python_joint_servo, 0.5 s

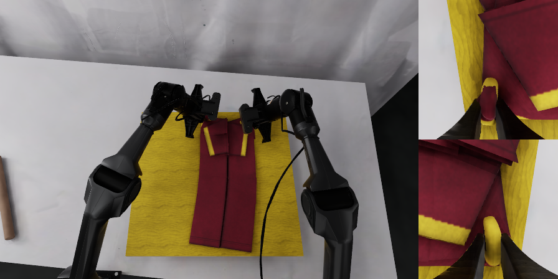R joints 10 139 -128 25 66 -104, 522 -90 104, 21 43 -88, 90 27 35, 12. L joints -22 140 -132 -17 65 83, 522 54 101, 24 -35 -91, -95 9 -29, 12. Camera 81 -5 899, 41 4 -91, 9 -100 0
right.servo_j([0.180, 2.428, -2.225, 0.438, 1.158, -1.818])
right.gripper.move(0.012)
left.servo_j([-0.376, 2.438, -2.301, -0.303, 1.136, 1.450])
left.gripper.move(0.012)

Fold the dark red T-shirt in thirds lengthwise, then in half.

right.servo_j([0.214, 2.283, -2.075, 0.439, 0.744, -2.026])
right.gripper.move(0.007)
left.servo_j([-0.420, 2.193, -1.915, -0.117, 0.566, 1.445])
left.gripper.move(0.008)
